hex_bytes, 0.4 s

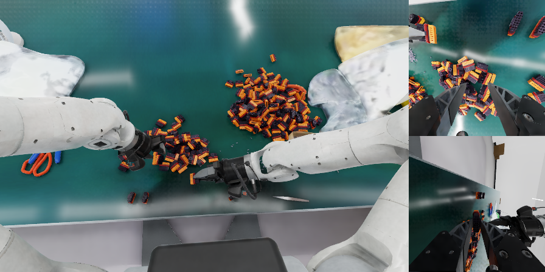R -18 632 203, -91 40 -5, -40 -91 -2, 14. L -160 626 275, 28 95 11, -94 30 -17, 43. Camera 713, 0 88 48, 100 0 0

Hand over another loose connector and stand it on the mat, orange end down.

800800800800800800E7E7EBA288036DE883B09732
